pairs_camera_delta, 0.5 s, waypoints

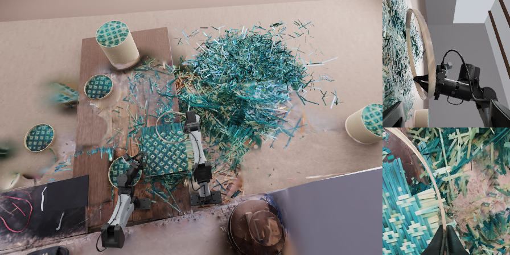R -1 14 1362, -7 6 100, 97 22 5, 3. L -284 161 1246, 50 -84 19, -10 -27 -96, 71. Camera 1453, -5 -34 -94

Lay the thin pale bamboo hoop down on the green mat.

R: position x=-67 y=+24 z=-16 rotation rx=-1.8 ry=-7.2 rz=-10.0 grip=-3 | L: position x=+10 y=-17 z=+2 rotation rx=+0.6 ry=-0.1 rz=-0.2 grip=-1
